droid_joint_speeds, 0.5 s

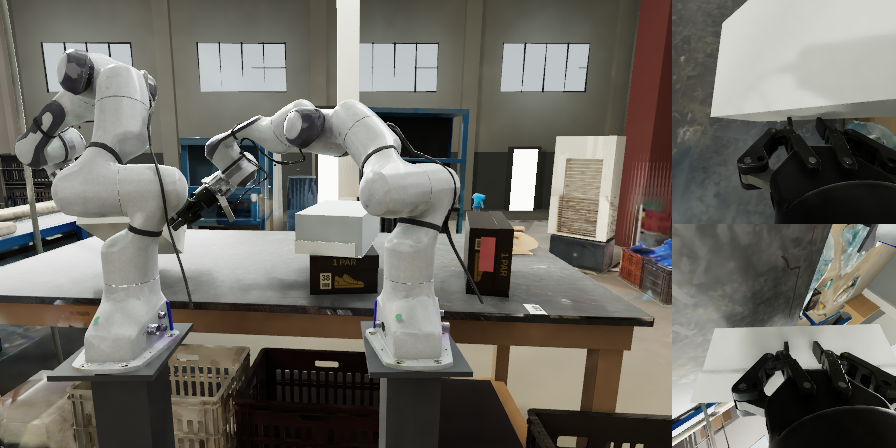R joints 37 53 13 -66 50 122 -62, 463 383 182, -39 70 -61, -85 -1 53, 44. L joints 17 28 30 -100 -33 97 -34, 464 612 175, -2 -51 -86, -100 -3 4, 44. Camera -883 -130 437, 98 -2 -19, -2 -100 0

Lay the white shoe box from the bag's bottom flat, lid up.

[0.50, 0.21, -0.39, 0.15, -0.42, 0.60, 0.29, 0.51, 0.35, 0.31, -0.17, 0.04, -0.50, 0.18, 0.96, 0.50]
